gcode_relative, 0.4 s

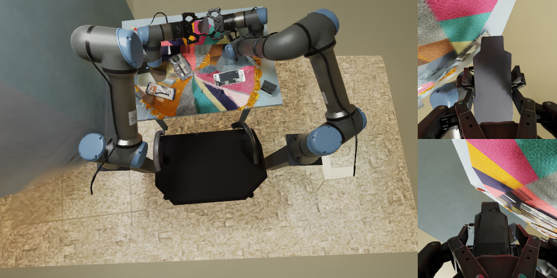R 635 14 117, 3 97 -24, -80 -12 -58, 78. L 614 10 147, 32 -91 -25, 80 13 59, 65. Camera -178 -7 1118, 22 0 -98, -3 -100 -1

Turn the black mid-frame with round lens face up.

T1 G91 G1 X-0.1 Y-0.6 Z-0.1 A-0.6 B0.1 C0.1 S67.9
T2 G91 G1 X0.0 Y0.0 Z0.0 A0.0 B0.0 C0.0 S54.8
